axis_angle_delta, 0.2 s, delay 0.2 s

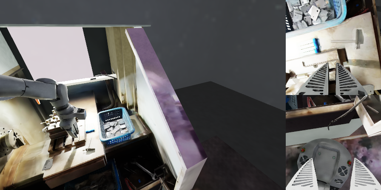R 200 -62 -207, 20 6 -98, 26 -97 0, 119. L 563 449 66, 11 7 -99, -98 -17 -12, 20. Base. Camera 52 26 647, 87 0 -50, -1 -100 -1

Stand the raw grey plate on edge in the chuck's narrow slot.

right position: 0.0 0.0 0.0
left position: -1.0 -0.2 -0.3; rotation: -0.16 0.01 0.99 16.4; gripper: 2.1
base: 0.0 0.0 0.0
